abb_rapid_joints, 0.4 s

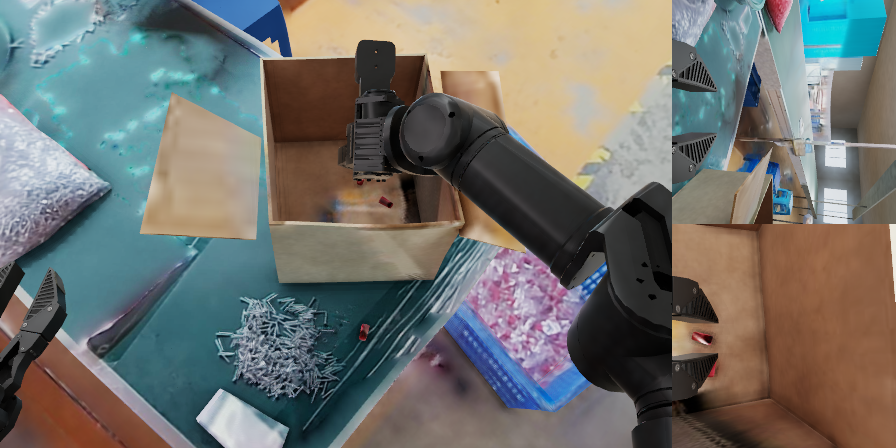R joints -83 -14 91 -50 -130 37 -48, 650 -58 67, 40 4 -91, 1 -100 -5, 30. L joints 50 22 37 -149 42 18 -8, 385 327 238, 98 -16 -15, -16 -99 2, 40. Camera 164 -3 863, 43 -1 -90, 1 -100 2
T_ROB_R: MoveAbsJ [-82.6,-14.0,90.9,-49.7,-130.3,37.3,-47.8], vmax, fine, tool0;
T_ROB_R: g_MoveTo 29.6;
T_ROB_L: MoveAbsJ [50.0,22.2,37.1,-148.6,41.9,17.7,-8.0], vmax, fine, tool0;
T_ROB_L: g_MoveTo 39.6;

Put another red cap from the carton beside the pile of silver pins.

T_ROB_R: MoveAbsJ [-79.7,-8.0,91.6,-39.1,-130.6,34.7,-45.7], vmax, fine, tool0;
T_ROB_R: g_MoveTo 30.2;
T_ROB_L: g_MoveTo 39.9;
